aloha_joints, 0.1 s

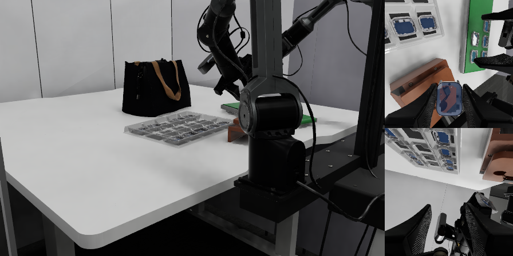R joints 15 109 -61 83 55 38, 345 -33 158, 12 88 -46, -97 1 -24, 49. L joints -28 100 -61 -49 42 14, 286 25 134, 5 -63 -77, -15 -77 62, 36. Camera -343 810 302, 70 -66 -27, -68 -73 0
[-0.480, 1.740, -1.058, -0.858, 0.741, 0.238, 0.37, 0.262, 1.897, -1.068, 1.441, 0.964, 0.659, 0.50]

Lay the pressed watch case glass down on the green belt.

[-0.381, 1.802, -1.094, -1.030, 0.851, -0.014, 0.32, 0.265, 1.899, -1.069, 1.437, 0.961, 0.658, 0.51]
